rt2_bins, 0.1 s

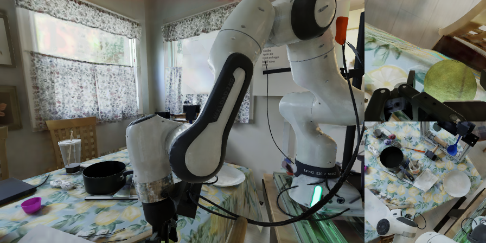R 411 363 29, -15 -2 -99, -10 100 -1, 88. Camera 262 710 423, 30 -94 -16, -95 -30 -2

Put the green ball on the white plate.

0 127 127 130 127 127 128 116
